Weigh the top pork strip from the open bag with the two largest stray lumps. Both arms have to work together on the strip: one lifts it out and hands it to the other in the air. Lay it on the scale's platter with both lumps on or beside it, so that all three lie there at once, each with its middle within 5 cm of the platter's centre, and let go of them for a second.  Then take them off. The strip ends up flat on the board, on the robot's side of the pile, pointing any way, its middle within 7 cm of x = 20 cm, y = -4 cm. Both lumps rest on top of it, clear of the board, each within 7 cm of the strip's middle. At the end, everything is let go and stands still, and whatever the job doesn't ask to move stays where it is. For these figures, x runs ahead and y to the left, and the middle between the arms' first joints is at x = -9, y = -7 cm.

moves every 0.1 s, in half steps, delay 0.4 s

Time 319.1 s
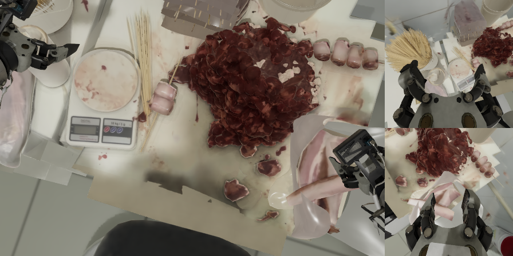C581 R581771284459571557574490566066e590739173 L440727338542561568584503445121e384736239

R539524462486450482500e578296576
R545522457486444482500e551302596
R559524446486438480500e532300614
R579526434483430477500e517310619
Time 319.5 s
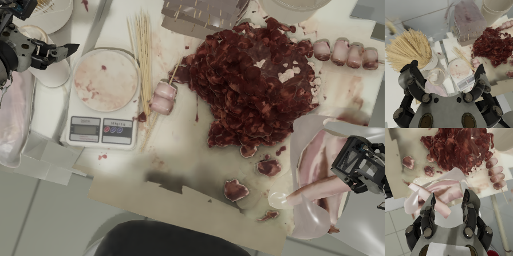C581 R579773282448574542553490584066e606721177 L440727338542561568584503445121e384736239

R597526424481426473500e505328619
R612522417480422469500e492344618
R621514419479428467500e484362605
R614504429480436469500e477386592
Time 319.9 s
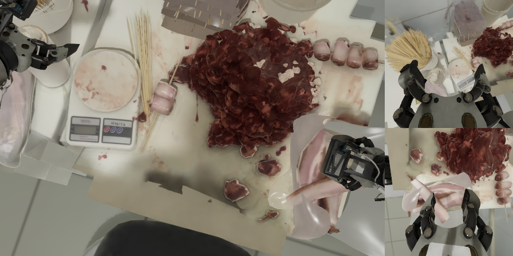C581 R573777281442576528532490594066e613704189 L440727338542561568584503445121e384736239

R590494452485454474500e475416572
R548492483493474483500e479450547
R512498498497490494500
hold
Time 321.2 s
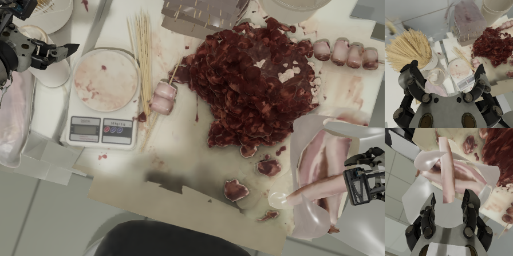C581 R588783269451586490480500598066e609680213 L440727338542561568584503445121e384736239

R502510502500502498500
R500512502
R498512500e491492516
R498510502e488490521
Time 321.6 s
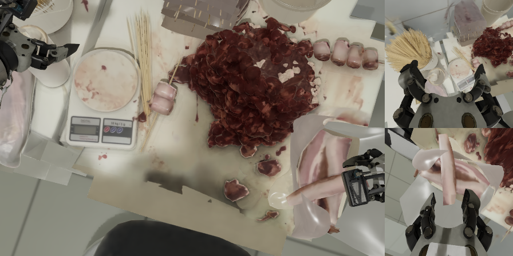C581 R588785268451586489479500598066e608679216 L440727338542561568584503445121e384736239

R504512499
R502510502500502500500
R498512500
R500512500
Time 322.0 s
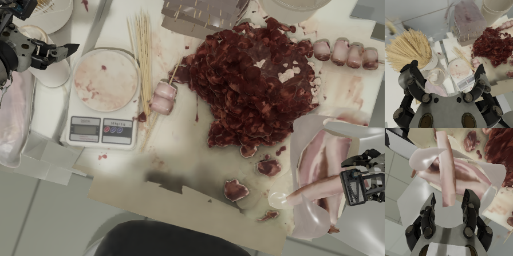C581 R587787269450586490481500598066e607679217 L440727338542561568584503445121e384736239

R498510502e491496516
R498510502e489496518
R502512500
R500510502
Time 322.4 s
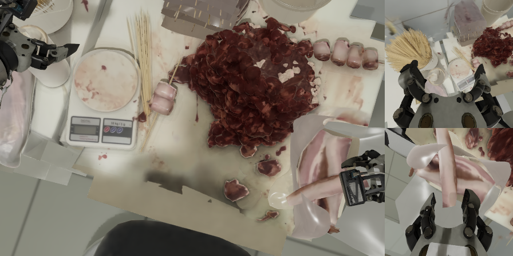C581 R588790268451586490481501598066e606679219 L440727338542561568584503445121e384736239

R498512500
R498514500
R500500500
hold
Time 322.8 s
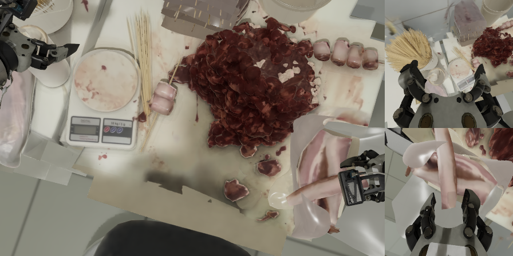C581 R588792269451587490481500598066e605680222 L440727338542561568584503445121e384736239

R500498500
hold
hold
R500500500500500500460
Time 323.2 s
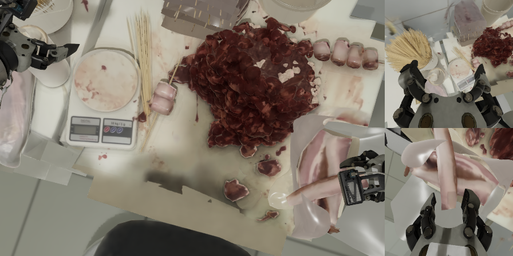C581 R588792269451586490481500598065e604680222 L440727338542561568584503445121e384736239

R500500500500500500460
R500500498500500500460
R500500498498500500461
R500500498498500500461
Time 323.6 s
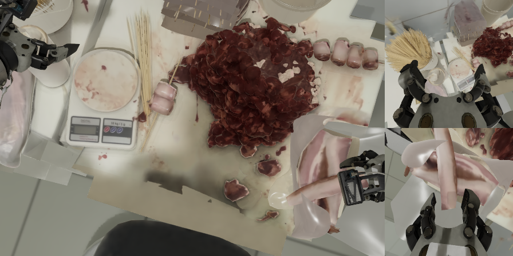C581 R588792269451586491481500598053e604680222 L440727338542561568584503445121e384736239

R500502500500500500461
hold
hold
hold
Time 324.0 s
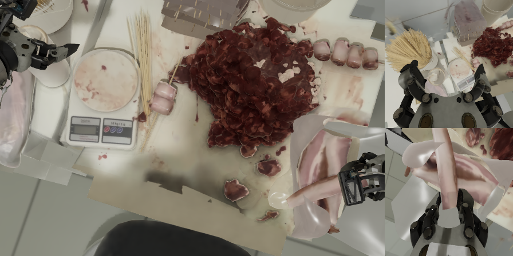C581 R588792269450586490481501598039e605680222 L440727338542561568584503445121e384736239

hold
R500494508500512500490 L510508490498508502460
R497486515500522500490 L520518478499516504460
R488458521502528500490 L532530463497526505460e462472481
R476432523502534502490 L540536455495532505475e452462483
R447410523503528504490e508434460 L543548447492538512487
R424402519503520504490e496422470 L550552443492542512495
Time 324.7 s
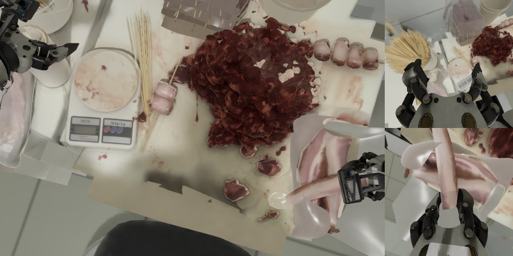C581 R588792270451587493489501599039e606678220 L442728336545561565580504441089e383734238

R399428524502512500490 L552550443494542509500
R382458531502510500490 L554550441494542509500e473466509
R369478530500506502490 L554550441494542509500e473462518
R368486532500506502490 L549552439492542512500
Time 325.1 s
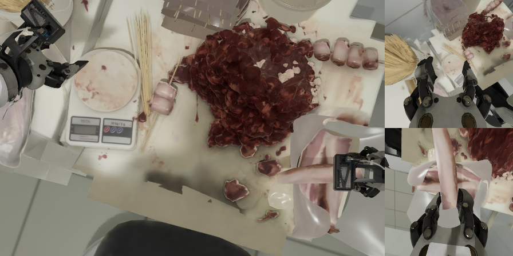C581 R578777273450586504510501599039e607670214 L451736326557566548561505421064e377729237

R368490532500506500490 L552548441492542510500
R367492528498504500490 L552548441494542509500
R369492528498504500490e460506555 L548544446496540509500
R373492527500506500490e461514550 L545540450496536509500e512492540
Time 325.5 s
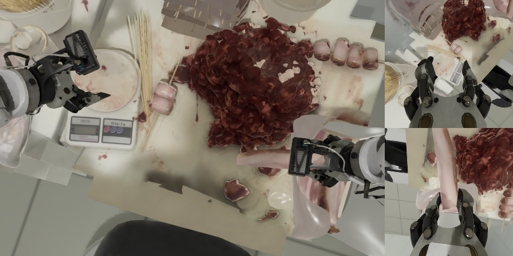C581 R554771281450586510520500598039e601662220 L462746313564572527534505406064e374725240

R387492524500506502490 L539534458495530507500e510488539
R404494519500502502490 L532530463495526505500
R432496515500502502490 L524520475496520503500
R447496512 L519514482498514502500
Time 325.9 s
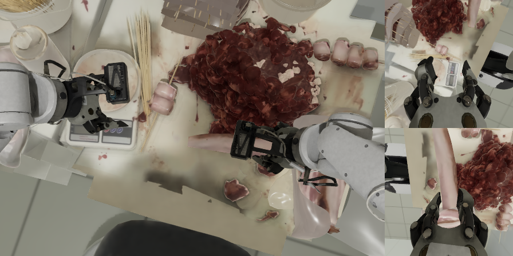C581 R532770286452587512525500597039e593661229 L471754303564576508508503400064e376725245

R473498507 L510508490498506502500e499488516
R488496502e502510502 L505504495e494484511
Re508508498
R496496503
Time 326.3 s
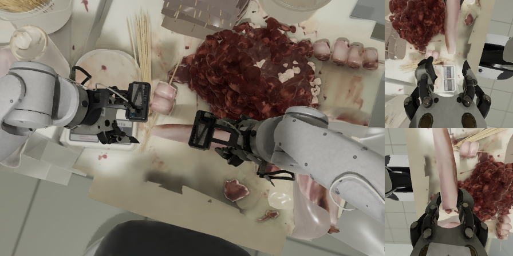C581 R516769290451586514528501596039e586662237 L477760297562579495491500400064e378724251

R496498503
R496498503
hold
hold
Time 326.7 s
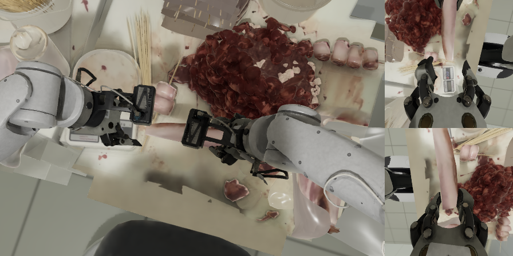C581 R514769290451586514528501596039e585663238 L478760296561579493489500401064e378723252

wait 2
L512512498
L524526497
L535532491500504498500
L537534491e522518508
L531528492e516510509
L523524493
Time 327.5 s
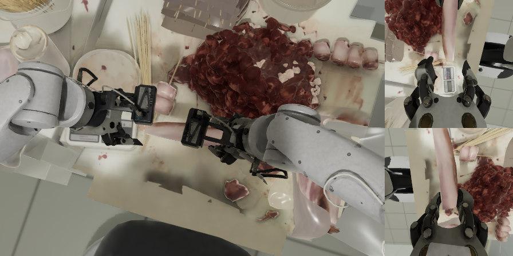C581 R513769291451586514528501596039e585663238 L479762296561579494490500401064e379724253

L513512495
L507502497
hold
hold
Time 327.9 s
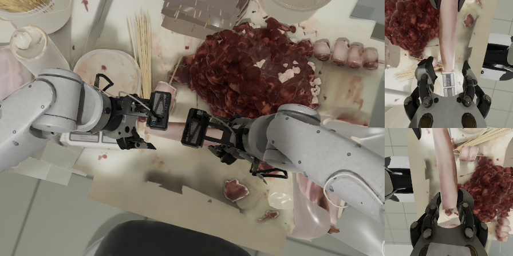C581 R513769291451586514528501596039e585663238 L485768295561579493488500401064e383727253

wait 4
L500500500500500500460
L500500500500500500460
L500500500500500500460
L500500498500500500468
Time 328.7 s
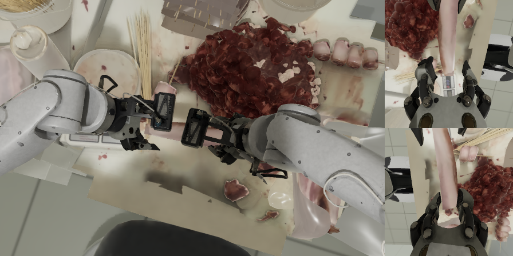C581 R513769291451586514528501596039e585663238 L486769294561579493488500401064e384728254

L500500498500500500471
L500500498500500500472
L500500498500500500472
hold
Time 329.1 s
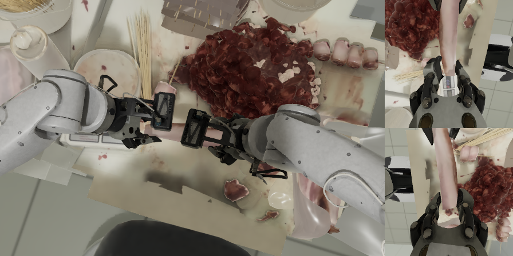C581 R513769290451586513528501596039e585663238 L486769295561579493488500401029e384728254

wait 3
R500500502500502500524
R500500502500502500524
R500500500500500498520
R499500494498498500505
R499500494
hold
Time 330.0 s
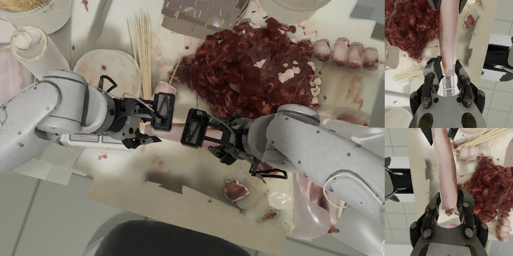C581 R513769291451586515529500596057e585663238 L486769294561579493488500401028e384728253

hold
R511492494 L477500507
R522482490 L453500509
R541470490 L435506523500480502490
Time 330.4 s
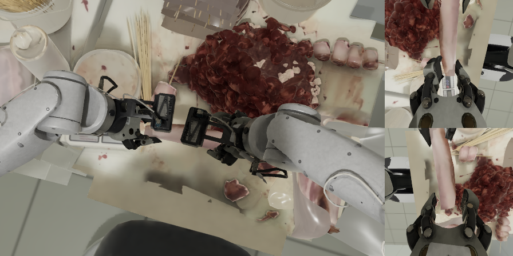C581 R513768291451586514529501596061e586662237 L486769294561579493488500401028e383727253

R549462488 L430512528500466500490
R564460485502506498500 L436516529500458500490
R573460480502508500500 L443518532500452502490e459470457
R583466476500508500500e560500423 L448518528500452502490e466472462
R587470477500510500500e562510419 L446518527498454502490
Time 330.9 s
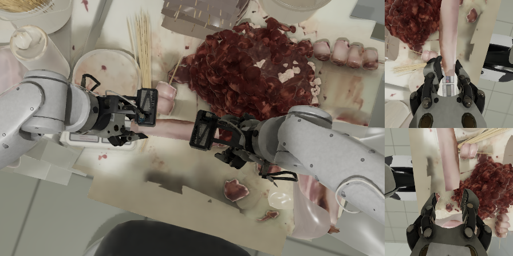C581 R518764289451586513528501596061e589660233 L477770297562578498497500400028e378724249

R583470478502510502500 L447518529498454500490
R585472477502510502500 L447518531500452500490
R587474477500512502500 L448518528500452502490
R587474477500512500500 L452516528500452500490
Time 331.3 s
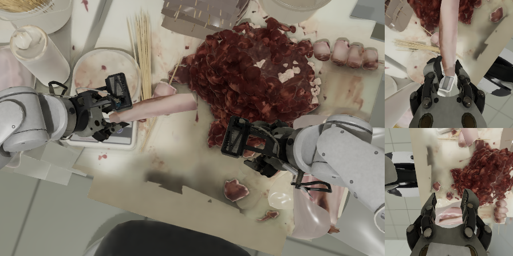C581 R533758284453587515532501595061e598657220 L466773304559579519531500405028e370719240

R583474478502510500500e534530414 L453516530500452500490
R579474478502510502500e530538415 L451516530500454500490
R570476482503510504500 L450518528500454500490
R566478485502510502500 L450520528500454500490e521536471
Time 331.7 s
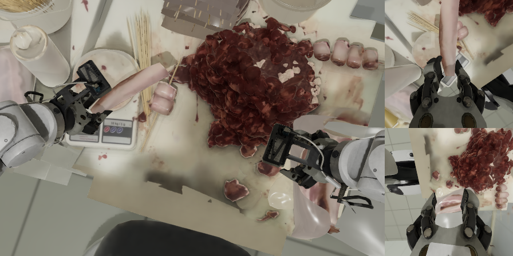C581 R550753278453587518538501593061e607659204 L455777311548579538563500422028e368718233

R555482487502508500500 L458540523500468500490e522534475
R545484489502506502500 L463554519500478498490
R533488492502504502500 L469554510500488500490
R527492495500506500500 L480544504
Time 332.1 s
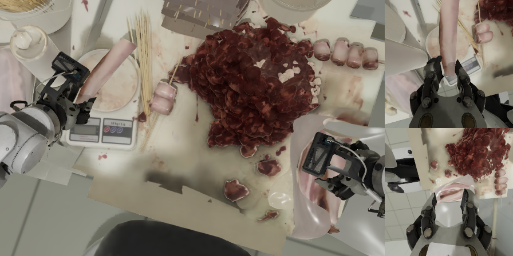C581 R566748274454587521543501590061e612665190 L445781317531579552585500448028e369722228

R516494497 L492524500
R504496501 L496510499
hold
hold
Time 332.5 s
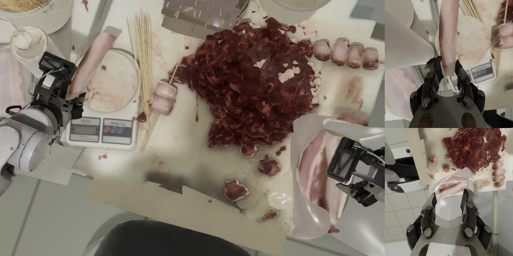C581 R574746271456587523547500589061e613668182 L438791321525579557592500460028e373727225

hold
L504500497
L507500493
L510502490
L507502493
L507500493
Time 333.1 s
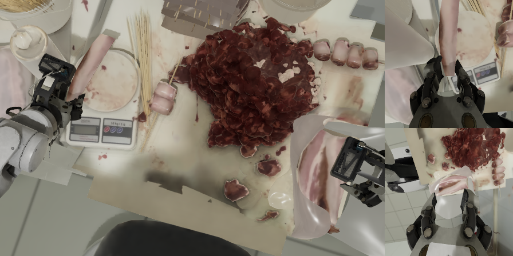C581 R575745271456587523547500588061e613668182 L437792321524579557592501460028e373728224

L507500493
L510502490
L507502493
L507500493
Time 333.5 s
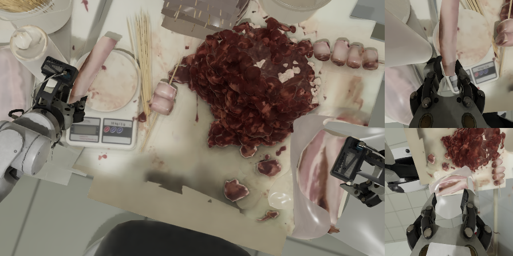C581 R575745271456586523547500588061e613668182 L439792319524579557592501460028e373728224

L506500491
L508502488
L507502493
L507500493
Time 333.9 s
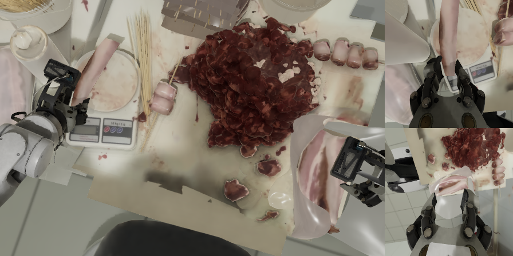C581 R575745271456586523547500588061e613668182 L440792318524579557592500460028e374728223

L509500492
L508502490
L505502493
L507500493
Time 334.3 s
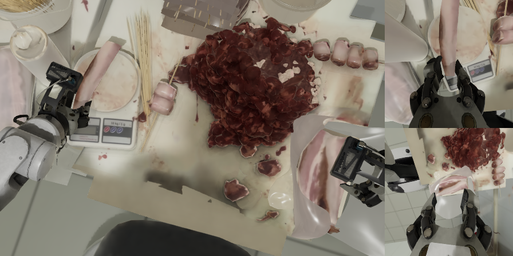C581 R575745271456586523547500588061e613668182 L441793317524579557592501460028e374728222

L509500492
L510502488
L505502493
L505504493
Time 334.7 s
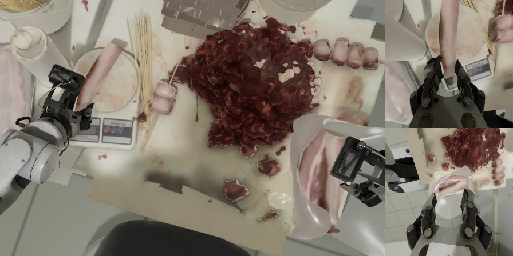C581 R575745271456586523547500588061e613668182 L442793315524579557592501460028e374729222

L507504493
L508506490
L507502495
L504506497
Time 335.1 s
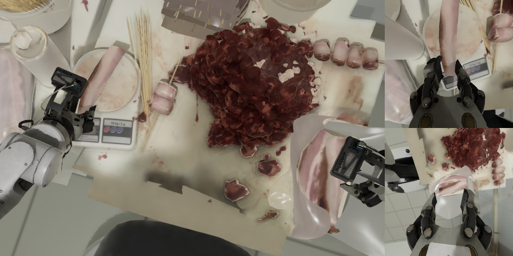C581 R575745271456586523547500588061e613668182 L443793314524579557592500460028e374729222

L504508499
L502512498
L502506500
hold
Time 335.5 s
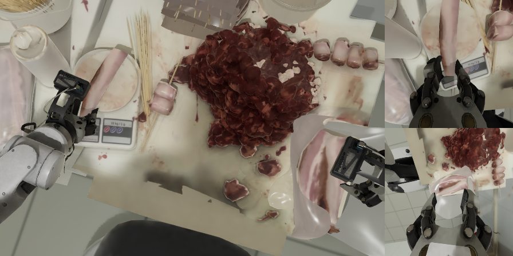C581 R575745271456586523547500588061e613668182 L444794313524579557592500460028e375730221

hold
hold
L500500500500500500540
L500500500500500500540
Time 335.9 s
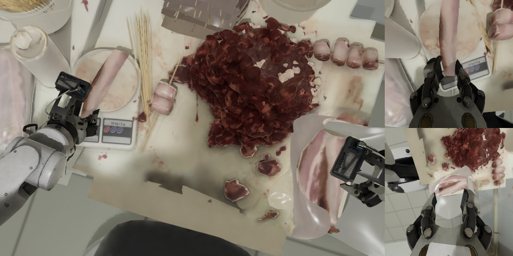C581 R575745271456586523547500588061e613668182 L445796312524579557592500460028e375730221

L500500500500500500535
L500500500500500500515
hold
hold
hold
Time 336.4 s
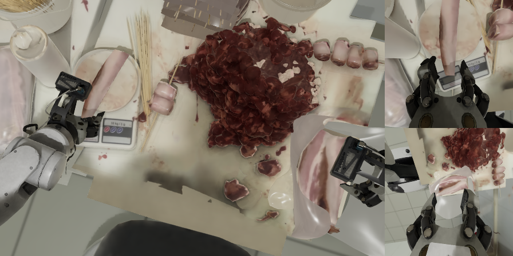C581 R575745271456586523547500588061e613668182 L445796312524579557592500460066e375730221

hold
L500474500
L502448500
L528428488496506503500
L555428471493512503500
L593454455493520505500
